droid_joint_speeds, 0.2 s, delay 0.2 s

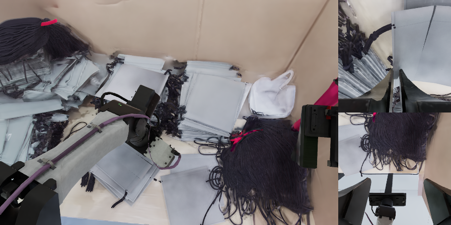R joints -12 86 111 -86 -5 -10, 280 -277 317, 48 0 -88, 0 -100 0, 87. L joints -20 109 81 -49 2 100, 395 117 76, 19 -10 -98, -84 49 -22, 9. Camera 110 -7 705, 52 5 -85, 9 -100 0

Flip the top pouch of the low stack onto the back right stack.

[0.00, 0.00, 0.00, 0.00, 0.00, 0.00, 0.00, 0.02, -0.90, -0.26, 0.03, 0.13, -0.07, 1.00]
